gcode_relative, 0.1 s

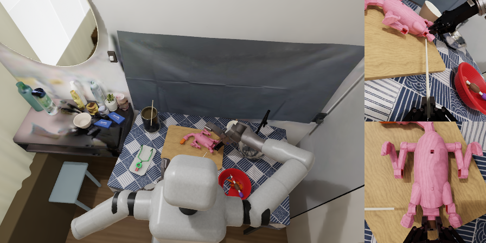R 445 -155 60, 16 26 -95, 83 -56 -1, 15. L 263 -2 57, 58 -74 -36, -43 -64 63, 4. Camera -181 10 1243, 56 4 -83, 7 -100 0

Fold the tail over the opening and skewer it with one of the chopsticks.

T1 G91 G1 X2.0 Y2.6 Z2.4 A-4.5 B3.0 C-0.2 S0.0
T2 G91 G1 X-0.1 Y-0.4 Z0.0 A0.0 B0.0 C0.0 S0.0
